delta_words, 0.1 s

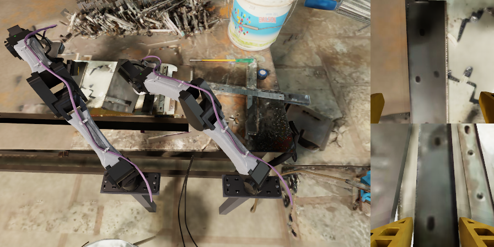R -141 796 629, 8 76 65, 99 -1 -10, 41. L -494 709 625, 4 92 40, 100 -3 -3, 92. Camera 803, 1 88 48, 100 -1 0

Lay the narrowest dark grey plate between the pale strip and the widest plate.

R down 11 near 4 tipnear 2 ccw 1 close 41 L right 0 tipaway 0 open 1
